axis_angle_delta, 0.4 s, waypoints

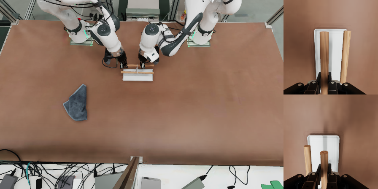R 345 -90 130, 1 20 -98, -100 1 0, 15. L 347 20 133, 2 -15 -99, 100 -1 2, 15. Camera 870 38 1043, -32 -1 -95, -1 100 -1

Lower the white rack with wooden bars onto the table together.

right position: -0.2 0.4 -0.9; rotation: 0.47 0.80 -0.38 0.5; gripper: 0.0
left position: -0.4 0.5 -0.9; rotation: 0.22 0.95 -0.23 1.3; gripper: 0.0
